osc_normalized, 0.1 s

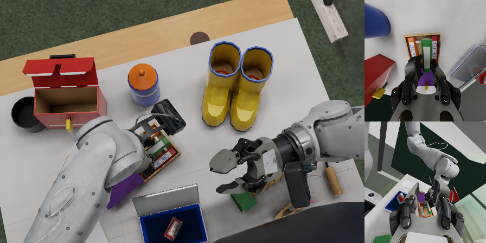R 288 -54 253, -14 98 17, 85 3 52, 36. L 403 59 63, 11 -23 -97, -93 -36 -2, 21. Camera 193 38 1048, 26 -7 -96, -28 -96 0

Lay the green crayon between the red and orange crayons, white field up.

[0.000, 0.000, 0.000, 0.000, 0.000, 0.000, 0.39, 0.013, 0.011, -0.016, 0.028, 0.019, 0.019, 1.00]
